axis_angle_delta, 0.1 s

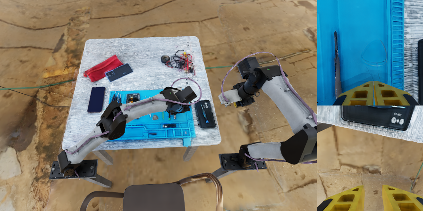R 235 -361 175, 16 2 -99, 96 24 16, 19. L 287 -132 38, 37 -29 -88, 0 -95 32, 0. Camera -170 13 876, 49 -3 -87, -5 -100 0

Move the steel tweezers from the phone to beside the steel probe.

right gripper: 1.9
left position: -0.4 -0.1 -0.7; rotation: 0.60 0.45 0.66 0.6
